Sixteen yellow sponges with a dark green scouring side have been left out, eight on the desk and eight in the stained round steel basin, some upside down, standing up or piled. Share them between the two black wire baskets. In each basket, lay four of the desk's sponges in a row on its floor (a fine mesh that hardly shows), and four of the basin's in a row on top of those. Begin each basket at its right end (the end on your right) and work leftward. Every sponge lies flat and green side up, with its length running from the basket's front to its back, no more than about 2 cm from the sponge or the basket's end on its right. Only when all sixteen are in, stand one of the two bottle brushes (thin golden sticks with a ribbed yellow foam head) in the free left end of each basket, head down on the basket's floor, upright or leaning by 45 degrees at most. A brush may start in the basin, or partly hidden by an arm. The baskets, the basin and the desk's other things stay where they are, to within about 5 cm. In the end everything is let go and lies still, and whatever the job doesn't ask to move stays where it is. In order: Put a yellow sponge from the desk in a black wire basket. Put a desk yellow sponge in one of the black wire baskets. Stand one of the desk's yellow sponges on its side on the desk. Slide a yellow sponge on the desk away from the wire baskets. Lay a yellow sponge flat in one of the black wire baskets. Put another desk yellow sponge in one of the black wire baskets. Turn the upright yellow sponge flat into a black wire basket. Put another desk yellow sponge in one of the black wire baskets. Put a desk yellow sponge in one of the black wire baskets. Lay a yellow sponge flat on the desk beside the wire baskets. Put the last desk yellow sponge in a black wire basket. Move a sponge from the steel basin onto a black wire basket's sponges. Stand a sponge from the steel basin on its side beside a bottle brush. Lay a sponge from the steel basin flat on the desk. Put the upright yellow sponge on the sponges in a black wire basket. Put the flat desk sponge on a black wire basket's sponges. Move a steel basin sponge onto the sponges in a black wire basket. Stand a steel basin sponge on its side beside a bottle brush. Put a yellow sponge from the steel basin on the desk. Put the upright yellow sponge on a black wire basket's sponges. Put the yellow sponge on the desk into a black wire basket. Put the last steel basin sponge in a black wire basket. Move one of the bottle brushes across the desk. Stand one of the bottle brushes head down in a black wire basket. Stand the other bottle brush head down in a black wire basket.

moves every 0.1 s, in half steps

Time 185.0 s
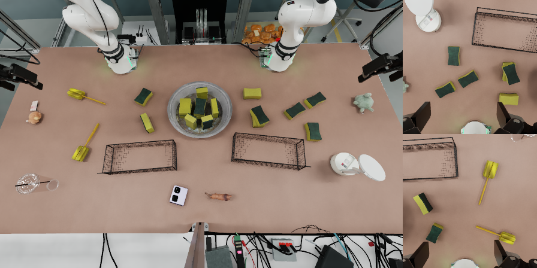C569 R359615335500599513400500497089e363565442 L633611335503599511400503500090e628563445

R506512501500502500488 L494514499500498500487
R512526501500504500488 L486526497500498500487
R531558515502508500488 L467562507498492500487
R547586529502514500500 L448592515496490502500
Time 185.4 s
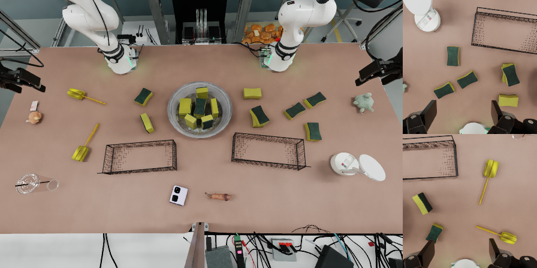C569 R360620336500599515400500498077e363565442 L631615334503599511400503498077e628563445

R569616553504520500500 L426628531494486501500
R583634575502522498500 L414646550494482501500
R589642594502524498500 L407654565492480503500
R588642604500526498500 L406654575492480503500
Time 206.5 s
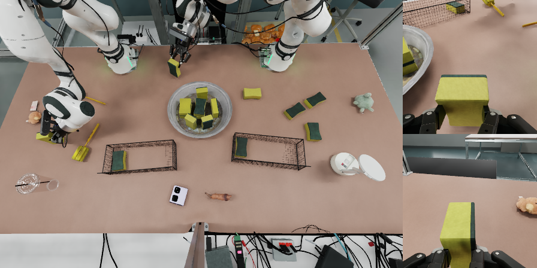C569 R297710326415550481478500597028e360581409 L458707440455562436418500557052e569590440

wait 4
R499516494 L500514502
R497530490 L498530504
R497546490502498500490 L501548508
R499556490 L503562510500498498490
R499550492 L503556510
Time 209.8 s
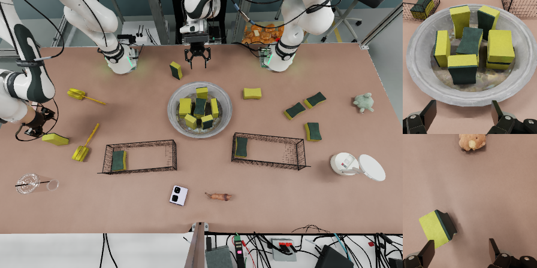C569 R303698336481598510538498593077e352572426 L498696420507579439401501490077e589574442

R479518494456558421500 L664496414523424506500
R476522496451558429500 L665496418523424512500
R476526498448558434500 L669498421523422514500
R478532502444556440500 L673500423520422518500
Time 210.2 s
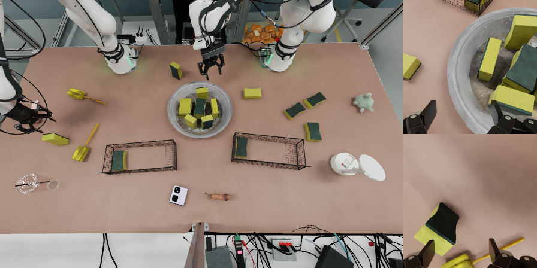C569 R300701337520597485565498576077e345572428 L521698406526586456412503453077e599569443

R478532504441556446500 L677500426518422520500
R475534507438554453500 L680504432516422522500
R473534509438554459500 L682504434514424524500
R471534509435554467500 L683506438511424525500
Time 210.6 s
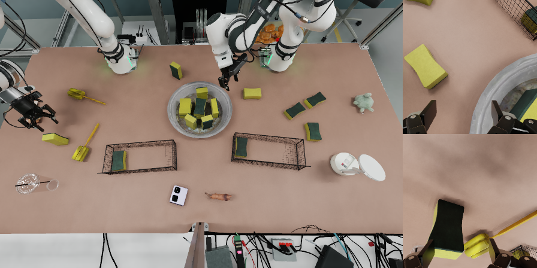C569 R297707338535578448584498554077e338574429 L546700394533591476438503422077e609565448

R473534509433554469500 L685508441509426527500
R475528509436550475500 L687510445507426529500
R475526509442544482500 L688512447507426531500
R477518506455534489500 L692514449503424532500
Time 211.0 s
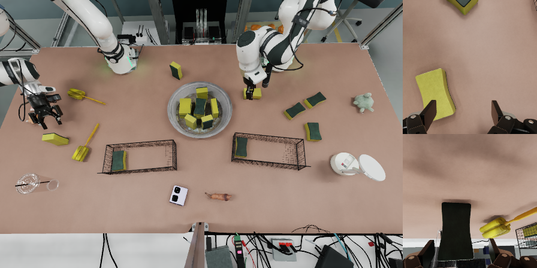C569 R295712340527553420595498531077e330577429 L574704384529595494472502404077e617563453

R482510502466524495500 L694516452501424532500
R486500497480516500500 L696518456497424532500
R490492495488510503500 L695518458495424532500
R492486495491506505500 L693520460491426531500
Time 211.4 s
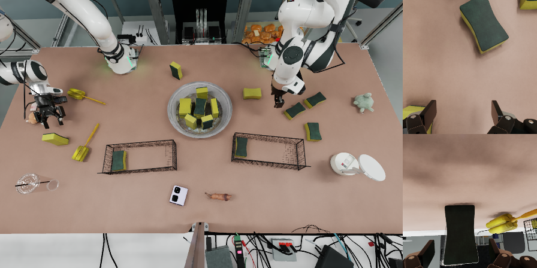C569 R294714341523545414597497524077e325580428 L605709375517598504511502401077e623562453

R494486497493504505500 L693520462489428531500
R494486499493504505500 L670516469487436527500
R494486501493504505500 L647516477490444523500
R494486501493504505500 L600514484490458517500
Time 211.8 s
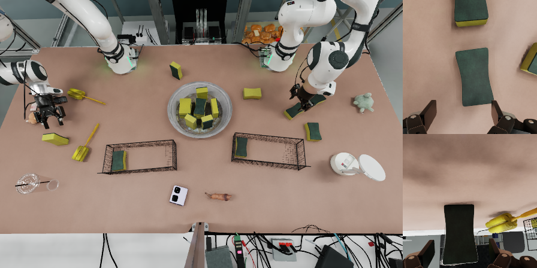C569 R294714340524544413597497525077e326580428 L632711371505600503542500409077e628562452

R494486501493504505500 L566514489493470513500
R494486503493504505500 L531510491495482510500
R494486503493504505500 L511506493495490506500
R494488503495504506500 L503504492495494506500
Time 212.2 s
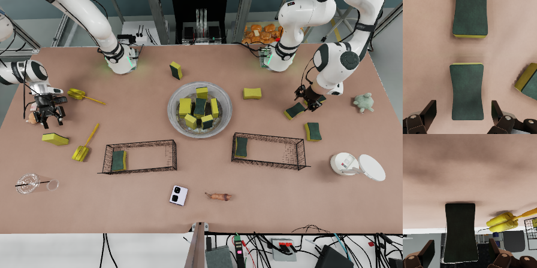C569 R293714340522543413597498524077e325580428 L638713371502600502550500413077e629562450

R496490504496504504500 L501502492495496506500
R500490502 L501500494497496506500
R502490500 L503502494497496506500
R502494500 L502502496
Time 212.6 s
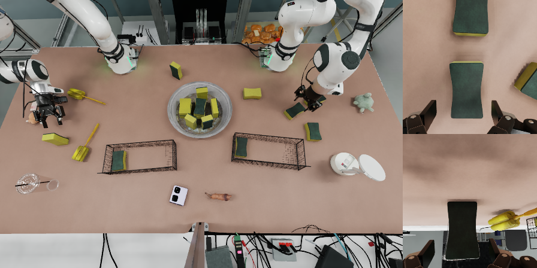C569 R293713341521542412597500523077e326580429 L638713370501600501551500414077e629562450

R502496500 L504502496
L504500498
hold
hold
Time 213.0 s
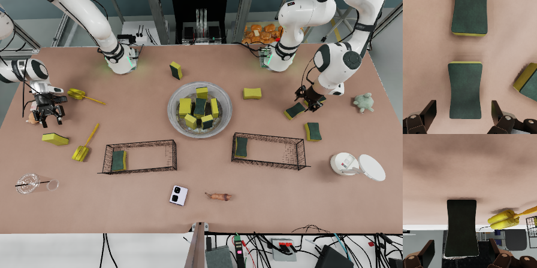C569 R293712341521542411597500523077e326579430 L639713370500600500552500414077e630562449

hold
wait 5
R498512482498500500500 L500514496
R498520466494500499500 L503528492
R502534440490498497500 L503552494
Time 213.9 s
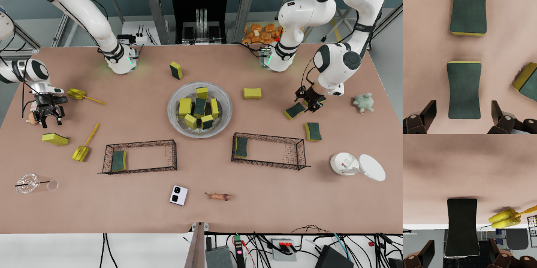C569 R293712339520540411598500522077e325580429 L639714369500600500552500414077e630563448

R506548420484496496500 L504574496
R507556416488496497500 L502580500
R508558420492496499500 L502576500
R504548438 L500558500
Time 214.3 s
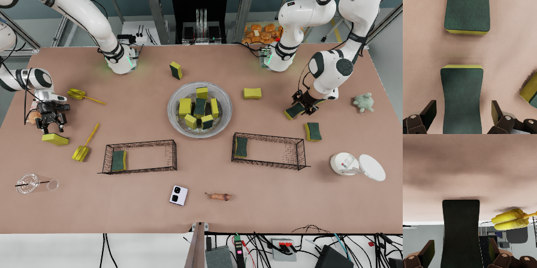C569 R295716330521535409598499522077e321586424 L639724370500600500552500414077e630565437

R503534454 L498538496
R499520472498498500460 L494520495500502498460
R498514484498498502460 L494506495500502500460
R497510490500498502460 L492500497500502500460
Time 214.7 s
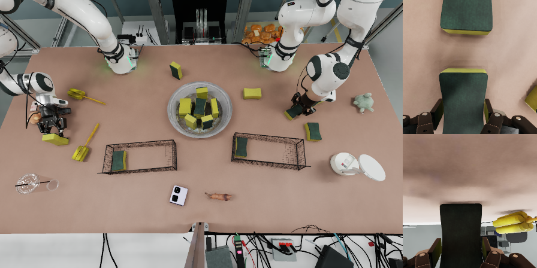C569 R296718326521535409597499522055e320588421 L640727370500600500552500414055e630566432

R499510492500498502460 L492498499500502500460
R499510492500498500460 L492498501500500500460
R499510492500498500460 L492498501500500500460
R502498498500498500460 L491486507500500500460
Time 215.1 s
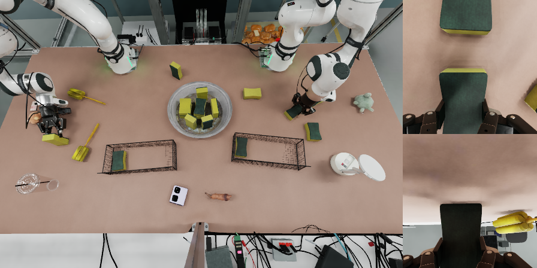C569 R296718326521535409597499522050e320588421 L640727370500600500552500414050e630566433

R504486502 L491476511
R516454500504490502490 L483444506500508500490
R526422499508482503490 L476412500500514500490
R557396494519460506490 L450378479500538500490
R581382492531442509490 L430354457498558498490
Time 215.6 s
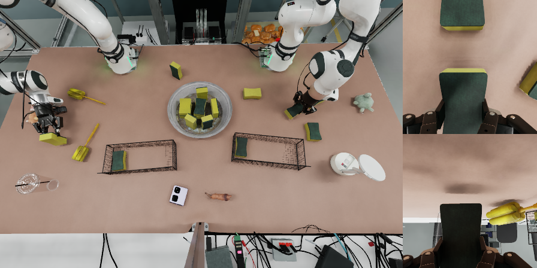C569 R300710325531537413594500534050e324584423 L637719368498600501543502410050e629564440

R604400487540426520490 L404366434496582498490
R613422479543418529490 L390386420496598496490
R615456474542412537490 L381428409499608494490
R614482471540410540490 L379464403501612492490
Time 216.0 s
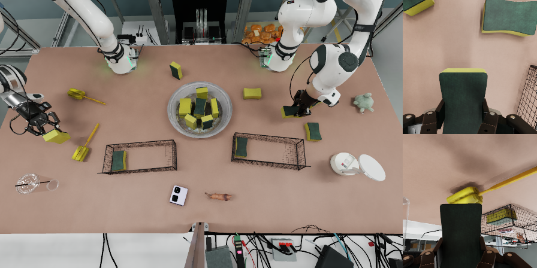C569 R318696323558557442570501571050e336576426 L620702355497600498497497400050e627563448

R606500469536410544490 L380490397503614492490
R602506466532408545490 L382510391505614490490
R600508466525408549490 L383518387505614490490
R596512462519408550490 L381520383505612490490
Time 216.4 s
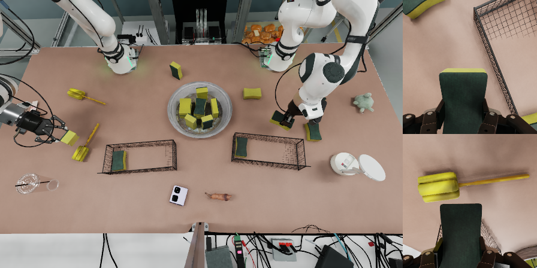C569 R336694319560578481528502596050e343576421 L602701341497600498442496419050e623565437

R595516459513408552490 L379518383505612490490
R595518459507408553490 L379514383503614490490
R593518457501408552490 L381510383503612490490
R591518457494406554490 L383510385501610492490
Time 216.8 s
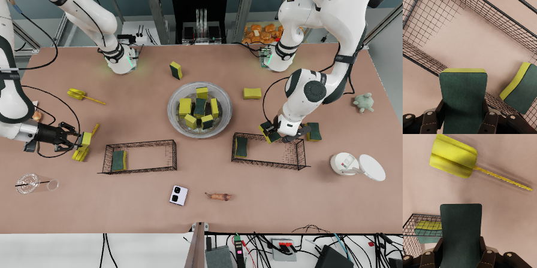C569 R354695315540592507479502598050e350579415 L584702325497600499407497464050e617572422

R589520455487406551490 L396510399501596492490
R588522449479404548490 L409510410501584492490
R588526445471404545490 L437508433501562490490
R588528445465404543490 L455506451501544490490
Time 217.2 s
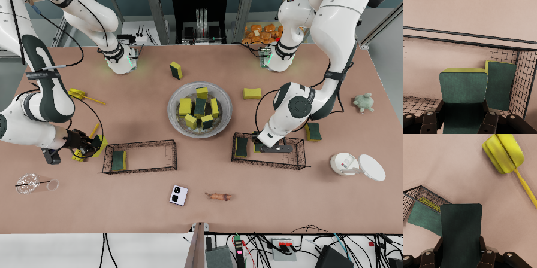C569 R371697309513599509435501576050e359580411 L571703313497600500400497504050e614579411

R592528447460402538490 L475504469501526492490
R593530453456402534490 L488500485501514492490
R595528459453404525490 L497498494501508492490
R592526463454406521490 L498498498501504492490
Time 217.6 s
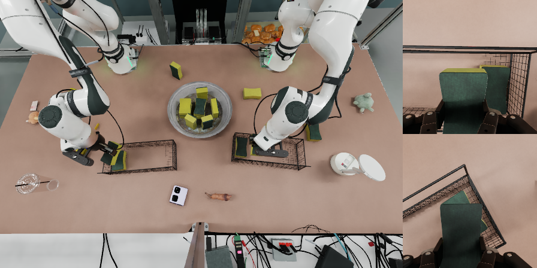C569 R389701301498599489407503536050e366580411 L569703310497600500401497511050e613582408

R579518474456416516490 L498498500501504492490
R566512481461426512490 L498498500501504492490
R545504489471446509490 L498500498501502494490
R529500495479460508490 L496502498
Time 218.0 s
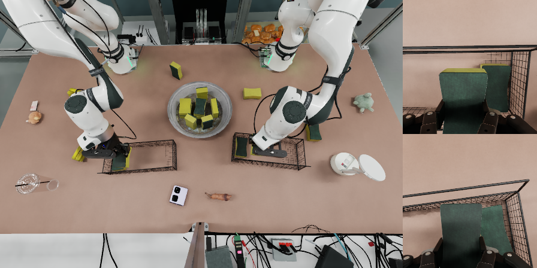C569 R400704298502596470400502502050e368580411 L569703310499600500401499514050e613582408

R512496497487476507490 L498504498
R502492498491484505490
R498492500494490503490
R496492500496494504490
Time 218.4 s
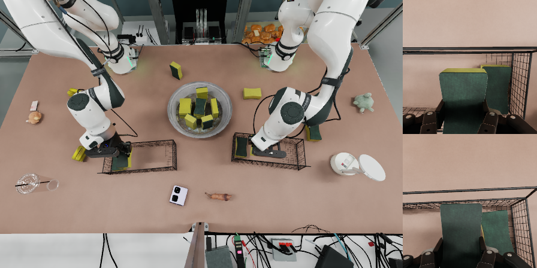C569 R402704298503595468400502495050e368580411 L569703310500600501401500513050e612582407

R496492502496496504490
R494492501496496504490
R494494501
R494496501
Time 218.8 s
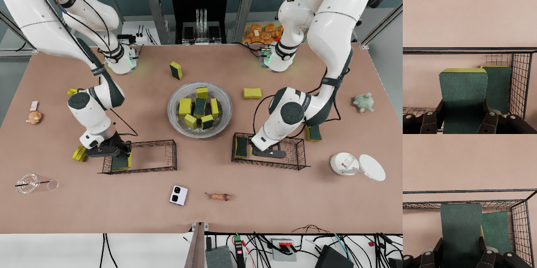C569 R402704298503594466400501493050e368579412 L569703310500600500401500513050e612582407

R494498501
R494498499
R494500497
R496500498
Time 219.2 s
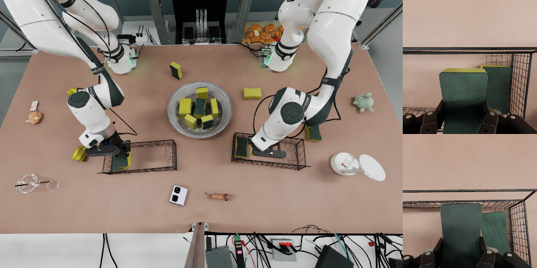C569 R401703298503594466400500492050e368579412 L569703310500600500401500513050e612582407

hold
hold
hold
hold
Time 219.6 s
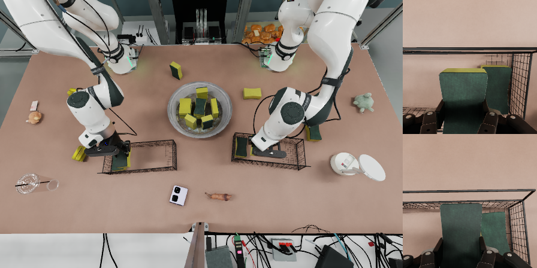C569 R401703298502594466400500493050e368579412 L569703310500600500401500513050e612582407

hold
hold
hold
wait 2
R506516497 L502512496
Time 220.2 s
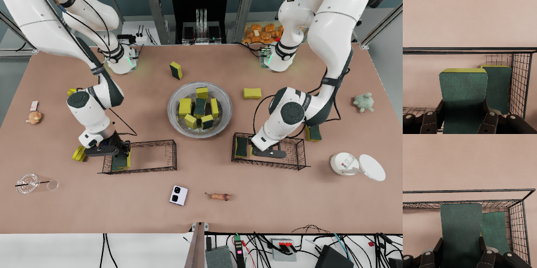C569 R401703298502594466400500493050e368579412 L569703310500600500401500513050e612583407

R510530497 L505526490
R514560501 L509558487
R518588504 L514588485
R516604502 L508606485
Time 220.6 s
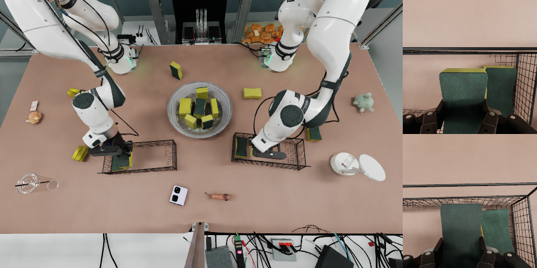C569 R401709299502594465400500493050e369581410 L570709310500600501401500512050e612584405

R512608499 L503612486
R505592494 L495598487
R497576490 L491580489
R493552485 L489556487
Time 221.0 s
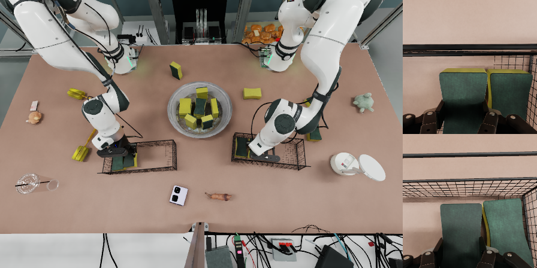C569 R401722301503594466400501493050e370586404 L570722310499600502401499513050e612590400

R494536483 L487538487
R498522484 L489522487
R501514486 L491514487
R503510488 L495512487
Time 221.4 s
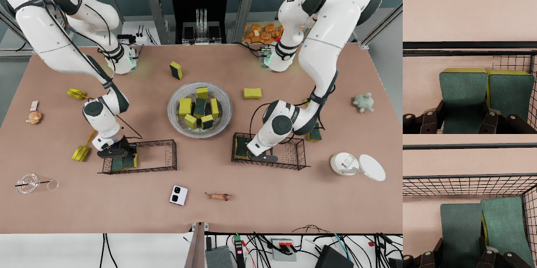C569 R400724301503594466400501493050e370587403 L569724310499600502401499513050e611591399

R503510488 L497512488
R503510490500500502514 L499510488496500498514
R503510490500500502514 L499510490496500498512
R507508491500500502514 L505510488496498498512
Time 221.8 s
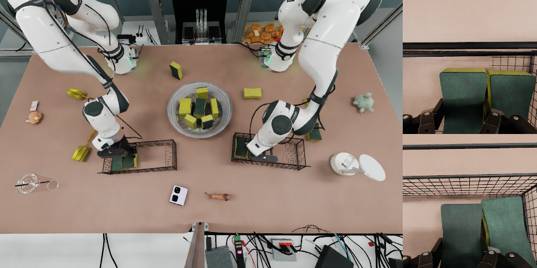C569 R400724301503594466400501493059e370587403 L569724310499600502401499513059e611591399

R513508493500500502510 L509510491496498498507
R510496497 L511498495
R508484501 L512486501
R507454511504502502500 L519456506
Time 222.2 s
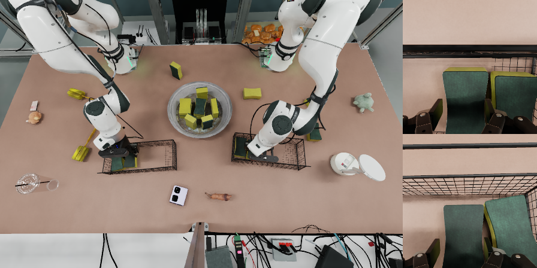C569 R402723301503594466400501493064e371587404 L569724310500600501401499512062e611591399

R508426523508504501500 L529426511
R520400564522510502500 L568400525
R530386602536514502500 L602384543
R541400645550516501513 L644400563502498498515
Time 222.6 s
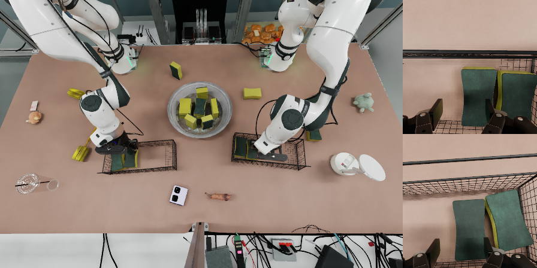C569 R405711307500597475400500500064e371580411 L577712308501600499401501511063e614585405

R550420674559518498513 L671422580504498500515
R560460683563520494512 L680462583504496502514
R566494678563520492500 L677496580504496504500
R569516674564522488500 L671516576501496506500
